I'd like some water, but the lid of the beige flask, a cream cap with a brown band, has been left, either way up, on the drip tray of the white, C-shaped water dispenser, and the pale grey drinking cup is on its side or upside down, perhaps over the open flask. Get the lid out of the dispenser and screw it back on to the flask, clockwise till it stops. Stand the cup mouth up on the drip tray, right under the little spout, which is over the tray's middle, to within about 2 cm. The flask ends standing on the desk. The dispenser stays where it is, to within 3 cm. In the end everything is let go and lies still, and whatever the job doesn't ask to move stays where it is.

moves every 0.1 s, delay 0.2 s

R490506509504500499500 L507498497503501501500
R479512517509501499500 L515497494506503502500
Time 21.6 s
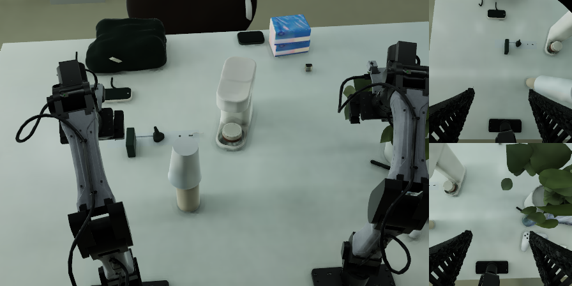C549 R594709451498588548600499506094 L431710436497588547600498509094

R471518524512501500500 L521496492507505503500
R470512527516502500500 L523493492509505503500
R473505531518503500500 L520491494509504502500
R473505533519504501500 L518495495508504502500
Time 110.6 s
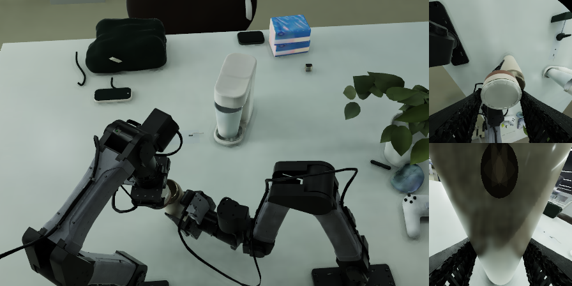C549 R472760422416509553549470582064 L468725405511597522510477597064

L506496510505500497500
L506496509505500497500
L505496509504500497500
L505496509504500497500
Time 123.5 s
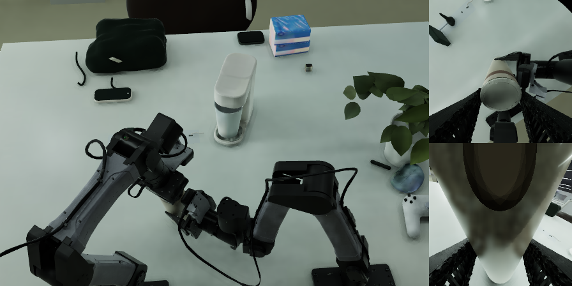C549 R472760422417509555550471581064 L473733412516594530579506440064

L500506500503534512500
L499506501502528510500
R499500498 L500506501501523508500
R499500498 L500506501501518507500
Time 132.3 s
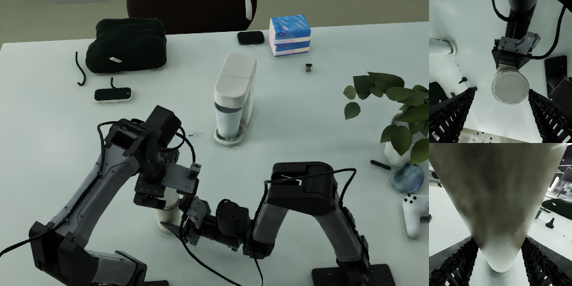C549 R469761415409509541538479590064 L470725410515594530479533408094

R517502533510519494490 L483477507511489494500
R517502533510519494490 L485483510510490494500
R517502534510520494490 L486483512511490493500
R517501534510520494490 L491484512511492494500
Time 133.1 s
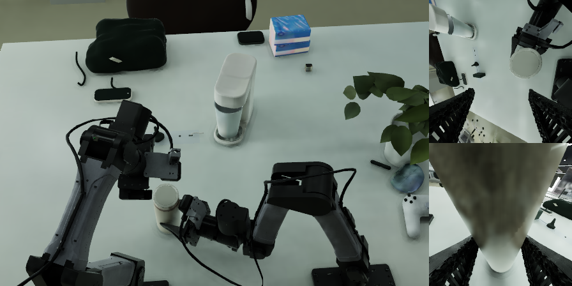C549 R468761414409509540538479590064 L460717413512589545500545411094

R517501534510520494490 L499487509509497495500
R517501534510520494490 L498489509507497496500
R517501534510520495490 L500490508505498498500
R517502534509520495490 L502491507505500498500
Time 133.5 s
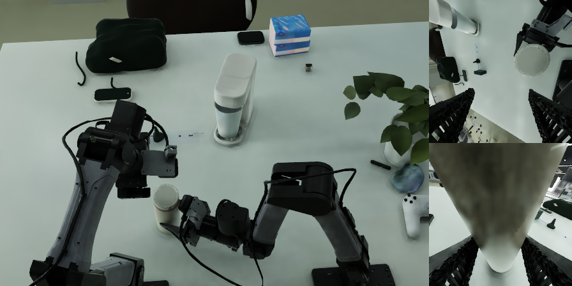C549 R468761414409509540537479590064 L458717415511588547505547412094

R517501534509520495490 L503491506505500498500
R517501534509520495490 L502490505506500498500
R517501534509520495490 L503489505506500498500
R517502534509520495490 L502490506506500498500
R517502534509520495490 L502490506506500498500
R517501534509519495490 L502490506506499498500
R517501534509519495490 L502490506506500498500
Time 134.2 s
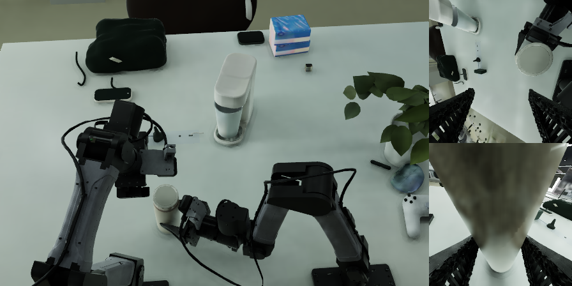C549 R468761414409509540537478590064 L458717415510587547506547412094

R517501534509519495490 L502490506505499498500
R517501534508520495490 L502490506506499498500
R517501534508520495490 L502490506506500498500
R517501535508520495490 L502489506506500498500
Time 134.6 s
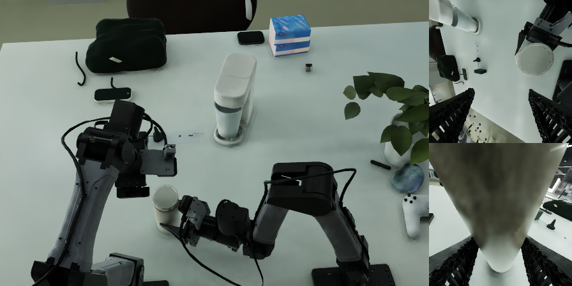C549 R468761414409509540537478590064 L458717415510587547506547412094

R517501534508520495490 L502490506506499498500
R500500500500500500490 L500500500500500500500
hold
R501500503
R505500513502508499490
R507500519503512499490 L500498501
R508500522504513499490 L500498501
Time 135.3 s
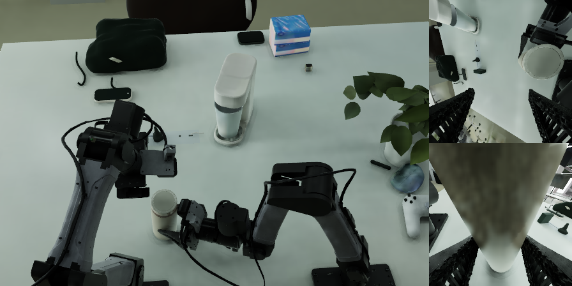C549 R467761409405509530528481594064 L458717415510588547506546412094

R508500523504514499490 L501498501
R508500523504514499490 L501498501
R508500523504514499490 L500498501
R508500524504514499490 L500498501
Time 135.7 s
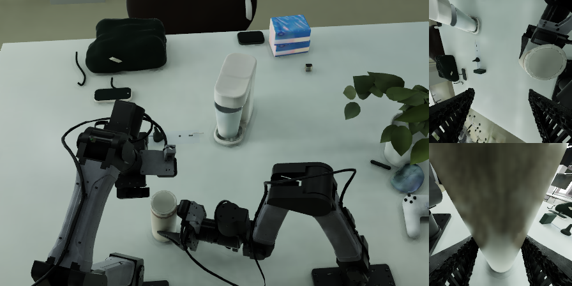C549 R466761409405509529526481595064 L458717415510588547506546412094

R513499526500514498490 L500493501503501499500
R517499529497514497490 L499488501505502498500
R523499538494518496490 L496485502506503498500
R529499546493522495490 L494481502508502497500
R533499555493526494490 L494479504509503497500
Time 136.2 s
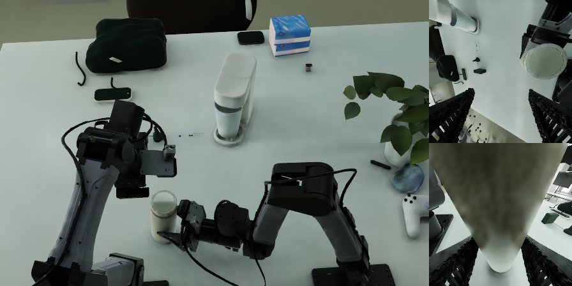C549 R466761408404510527525484596064 L457717415510588547505547412094

R537499562493529494490 L495477504509504497500
R537499562495529494490 L496478505509504498500
R536499560496527494490 L497479505508505498500
R533499554499525495490 L498483505506505498500
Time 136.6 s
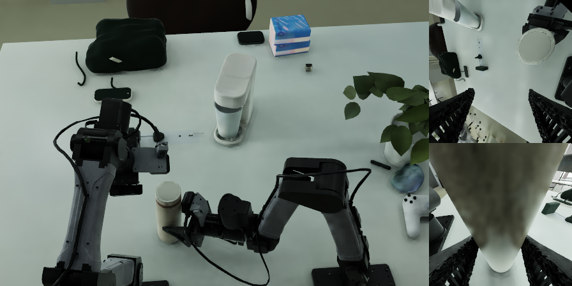C549 R470761412406518528528496596064 L453715416509586550507549413094

R531499550500524495490 L498484505506504498500
R529503548503523495490 L500487506504504498500
R529507547504522495490 L500489506503504498500
R528507546506522495490 L501489505503504498500
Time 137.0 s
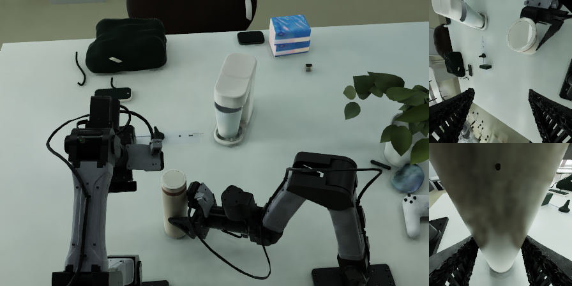C549 R473762417408523532533504594064 L451713417509585552506552415094

R528510545507522494490 L502488503504503498500
R529513544508521493490 L502487502505503497500
R528513543508521493490 L502486501505502497500
R528513543508521492490 L502487501505502498500
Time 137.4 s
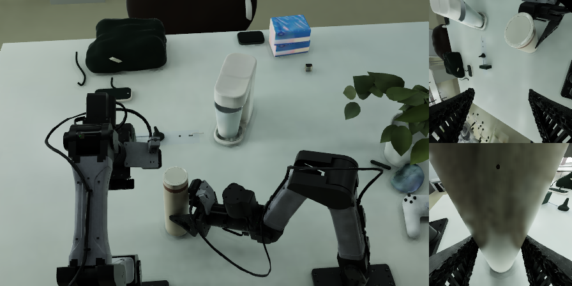C549 R474762418408522531533506594064 L450713418510585551505551414094

R526510543508522493490 L503487500505502498500
R525508543508523493490 L503488500505502499500
R524505543509523493490 L502488499506501499500
R524503544509523494490 L502488499506500499500
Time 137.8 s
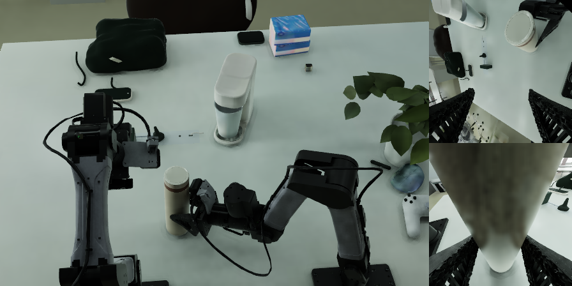C549 R474762419407522531533506594064 L449712418510585552506552414094

R524503544509523494490 L502489500505500499500
R524503544509523494490 L502490500505501499500
R524503544509523494490 L502490500505501499500
R524503544509523494490 L502490500505501499500
R523503542508523494490 L502490500505501499500
R521503536507521494490 L502490500505501499500
R518503528506518495490 L502490500505500499500
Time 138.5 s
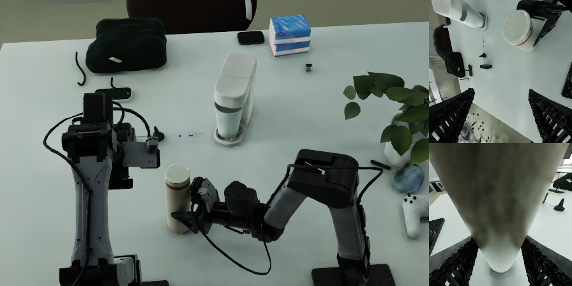C549 R475762421409522534536504593064 L449712418510585552506552414094

R516502524505517496490 L502490500505500499500
R516502524505516496490 L502490500505501499500
R516502524505516496490 L502490500505501499500
R516502523505516496490 L502490500505501499500
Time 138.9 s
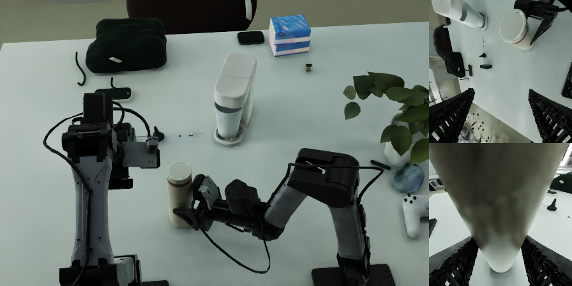C549 R476762424410522537539502592064 L449712418510585552506552414094

R516503523504516496490 L502490500505501499500
R516502523504516496490 L502490500505501499500
R516503523504516496490 L502490500505500499500
R516502523504516496490 L502491501505500499500
R515502523505516496490 L501492502504500499500
R515502523505516496490 L501494503
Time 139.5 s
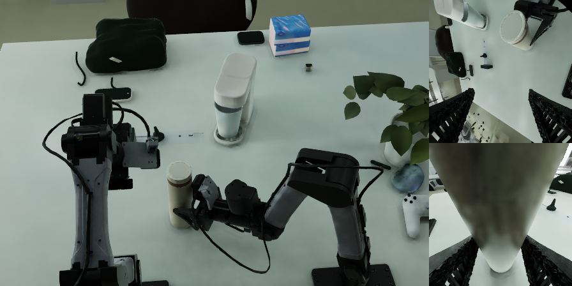C549 R476762424410522538539502592064 L449711418510584553506553415094

R515502523505516496490 L501494503
R515502523504516496490 L501495503
R515502523504516496490 L501495503
R515502521504515497490 L501495503
R514501520504514497490 L501495503
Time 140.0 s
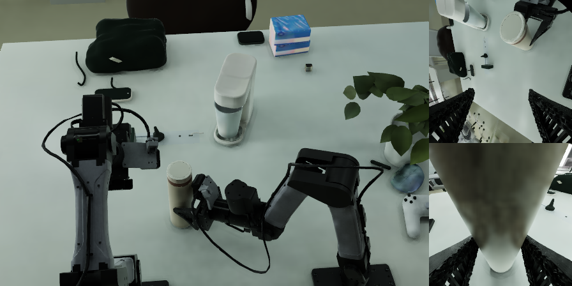C549 R477762424411522539540501591064 L449711417510584554506554416094

R514501520504514497490 L501495503
R514502520504514497490 L501495503
R514502520504514497490 L501495503
R514502519504514497490 L501495503
R514502519504514497490 L500496503
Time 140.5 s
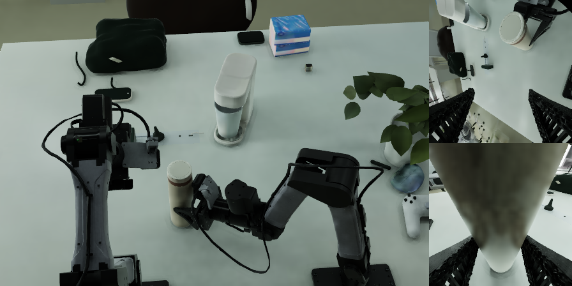C549 R477762425411522540541501591064 L449711417511583554506554416094

R514503519504514496490 L500498502
R514502519503514497490 L500499502
R514502519503513497490
R513502519504513497490
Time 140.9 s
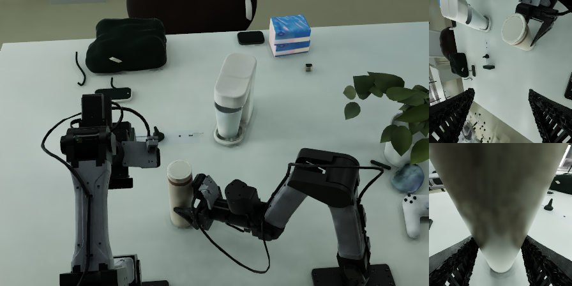C549 R477762425411522540541501591064 L450710418511582555506555417094

R513502519504513497490
R500500500500500500490 L500500500
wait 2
R501500502
R501500502500503500490
R501500503500504500490
R501500503500504500531
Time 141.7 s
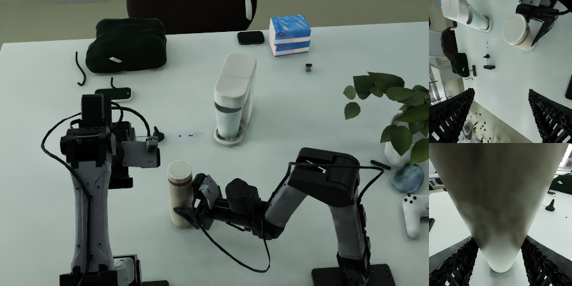C549 R477762425410523538539501592064 L450710418511582556506556417094

R501500503500504500531
R501499503500504500527
R499489505502504504500
R498485506503504506500
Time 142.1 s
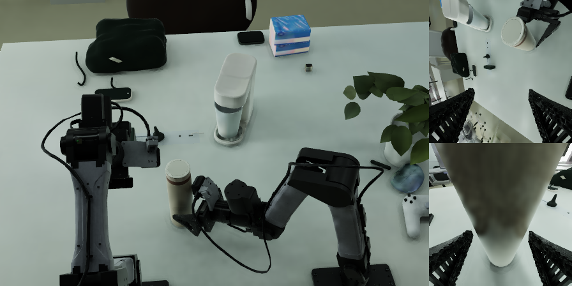C549 R478765424411528537539501592093 L450709418511582556506556417094

R497483507504504507500
R497482506504504507500
R497482506504504507500
R497482506504504507500
R497482507504504507500
R497482507504504507500
R497482506503504507500
R497482506503504507500
R497482506503504507500
R497482506503504507500
R497482506504504507500
R497483506503503507500
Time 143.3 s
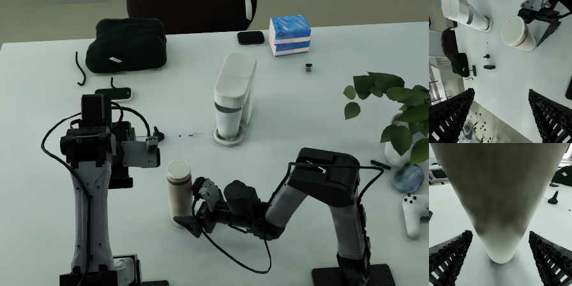C549 R478766424412529537539501592094 L450710418511582556506556417094

R496484504503502507500
R496485503503501506500
R496486503502501506500
R497487503502501505500
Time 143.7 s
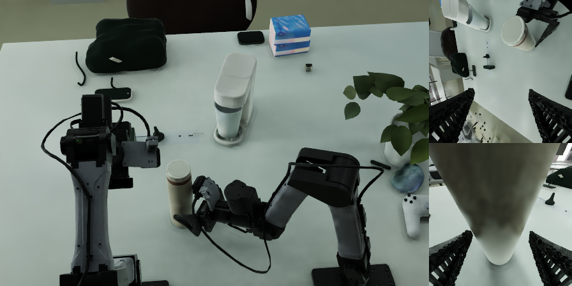C549 R478765425412528539541501591094 L450710418511582556506556417094

R497487503502501505500
R497487503502501505500
R497487503502501505500
R497487503502501505500
R497488503502501505500
R497490502502501504500
R498493502501501503500
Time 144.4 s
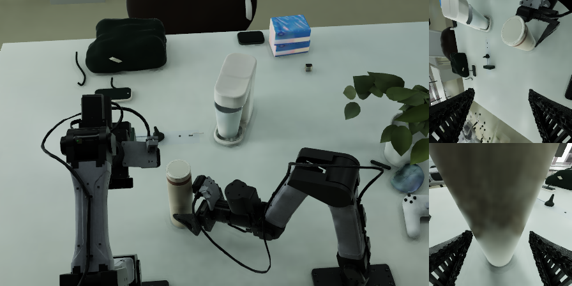C549 R478764425412526539541501591094 L450710418511582556506556417094

R498495501
R498496501
R498497501
R498497501
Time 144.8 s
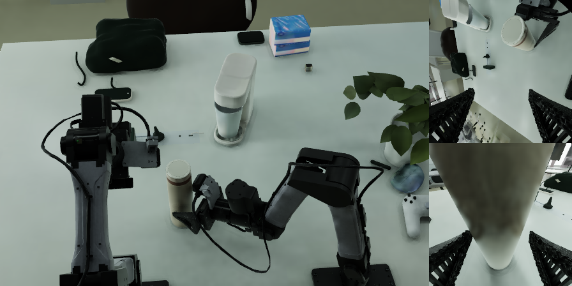C549 R478763425411524540541501591094 L450710418511582556506556417094

R498497501
R498497501
R498497500
R498497501
R498497501
R498498500
R498498500
R498498500
R498498500
R498498500
R498498500
R498498500
R498498500
R505492496501500502500
R513487493501500503500
R523486488501500503500
R533485483
R535486482501500501500
R533490483500500499500
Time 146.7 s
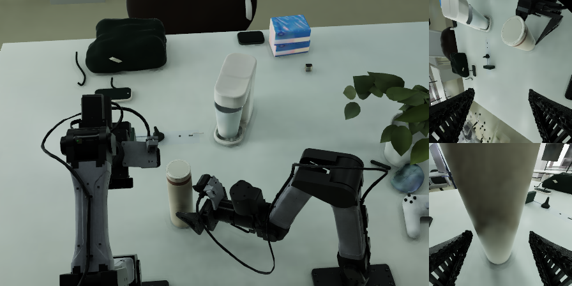C549 R481762424412523541542501591094 L450710418511582556506556417094

R528495485
R525500487499500497500
R523505489498500495500
R521506490498500495500
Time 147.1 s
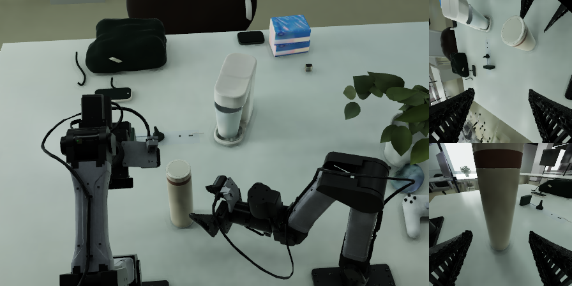C549 R490756419411519541542501591094 L450710418511582556506556417094

R517507492498500495500
R516510492498500494500
R516512493497500494500
R516511493498500494500
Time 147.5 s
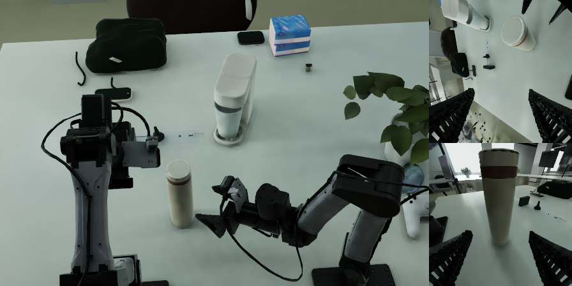C549 R493754418411518541542501591094 L450710418511582556506556417094

R511509495498500495500
R507509498498499496500
R506510498498499496500
R506509498499499496500
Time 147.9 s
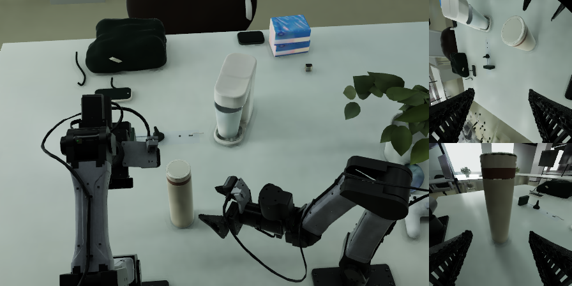C549 R495753417411519541542501591094 L450710418511582556506556417094

R505509497499499496500
R505509497498499496500
R505510497498499496500
R506510498499499496500
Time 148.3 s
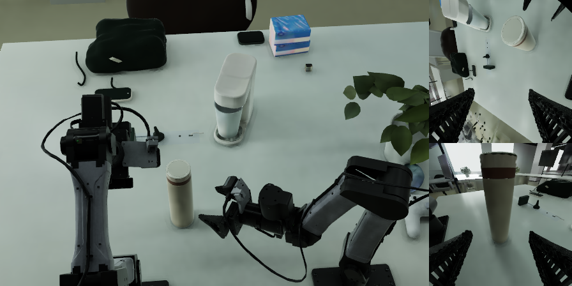C549 R495753417411519541542501591094 L450710418511582556506556417094

R506510498499499496500
R506509498499499496500
R505509497499499496500
R505510497499499496500
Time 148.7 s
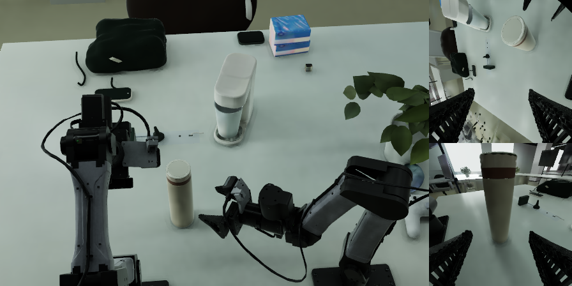C549 R495753417411519541542501591094 L450710418511582556506556417094

R506509498499499496500
R506509498499499496500
R506510498499499496500
R505509497499499496500
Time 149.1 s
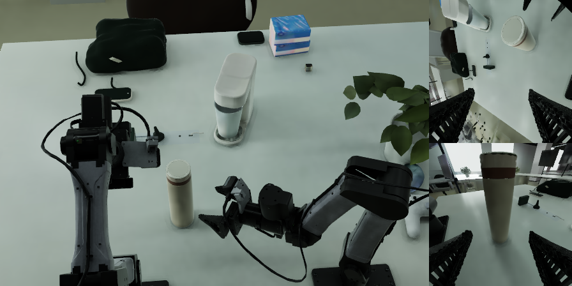C549 R495753417411519541542501591094 L450710418511582556506556417094

R505509497499499496500
R505509498499499496500
R506509498499499496500
R506510498499499496500
R505509498499499496500
R505509497499499496500
R505509497499499496500
R506509498499499496500
R506510498499499496500
done
